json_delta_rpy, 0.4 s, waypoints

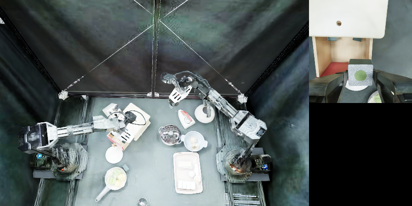R 256 -105 260, -13 29 -95, -72 63 29, 39. L 105 165 137, 3 -4 -100, -56 -83 2, 36. Camera -212 14 1232, 44 -2 -90, 1 -100 2

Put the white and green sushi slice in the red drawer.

{"right": {"position": {"x": 0.0, "y": -0.1, "z": -0.2}, "rotation": {"roll": -0.1, "pitch": 0.0, "yaw": 0.0}, "grip": 0.60}, "left": {"position": {"x": 24.1, "y": 22.8, "z": -75.4}, "rotation": {"roll": 1.1, "pitch": 0.2, "yaw": -2.3}, "grip": 0.00}}
